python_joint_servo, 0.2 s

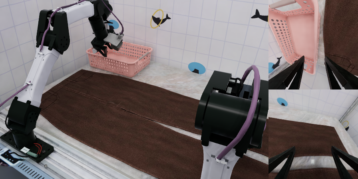R joints 9 86 21 39 8 -8, 377 -280 74, 90 -3 -43, 6 -98 19, 93. L joints 8 137 135 -67 3 94, 539 382 128, 37 1 -93, -93 -7 -37, 50. Camera -336 -360 613, 71 48 -52, 56 -83 0
right.servo_j([0.150, 1.505, 0.371, 0.683, 0.147, -0.141])
right.gripper.move(0.093)
left.servo_j([0.144, 2.384, 2.358, -1.175, 0.049, 1.648])
left.gripper.move(0.050)

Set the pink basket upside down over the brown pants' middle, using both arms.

left.servo_j([0.155, 2.414, 2.373, -1.203, 0.033, 1.669])
